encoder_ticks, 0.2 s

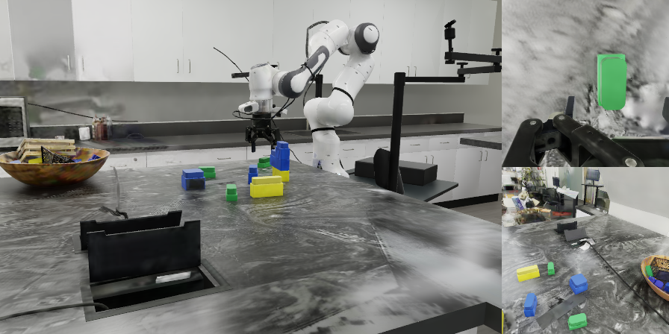R joints -22 -41 -11 -170 -12 125 -31, 229 -149 57, -9 -1 -100, -13 99 0, 88. Camera 1552 961 325, -73 -65 -18, -67 75 1
1802,1583,1928,112,1914,3470,1697,88

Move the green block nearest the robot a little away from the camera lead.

1791,1554,1912,103,1897,3457,1657,88
